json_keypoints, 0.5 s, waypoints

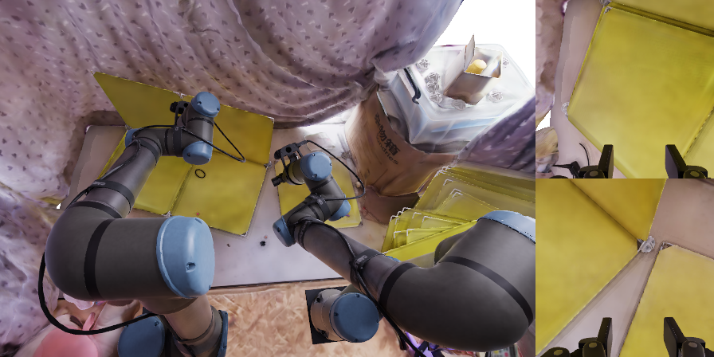R 475 -149 208, 36 16 -92, 40 -92 0, 46. L 591 256 261, 10 55 -83, 11 -84 -54, 46. Camera 64 -7 1098, 41 -8 -91, -9 -99 5
{"right": {"points": [431.0, -167.5, 318.7, 461.5, -118.5, 208.4, 487.8, -179.3, 208.6]}, "left": {"points": [579.5, 189.8, 360.4, 594.9, 228.0, 243.1, 587.4, 283.0, 278.5]}}

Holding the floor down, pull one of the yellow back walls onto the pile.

{"right": {"points": [430.9, -167.6, 318.7, 461.5, -118.5, 208.4, 487.8, -179.2, 208.6]}, "left": {"points": [628.5, 229.3, 523.2, 649.4, 249.0, 402.0, 611.6, 299.7, 421.9]}}
